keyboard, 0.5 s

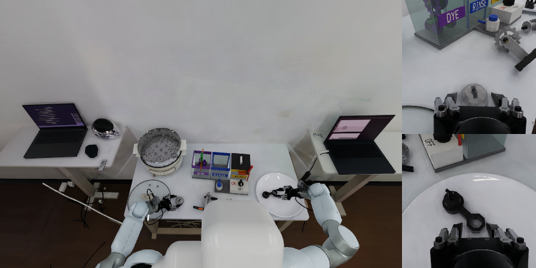R 489 1315 570, -55 77 32, 51 1 86, 46. L -162 1321 523, 64 64 42, 55 1 -84, 68. Camera 1339, -1 77 64, 100 1 0

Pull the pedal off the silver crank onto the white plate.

R> a47 r53 s25 i3 q3 z13 L> d14 r91 s14 i3 e10 l9
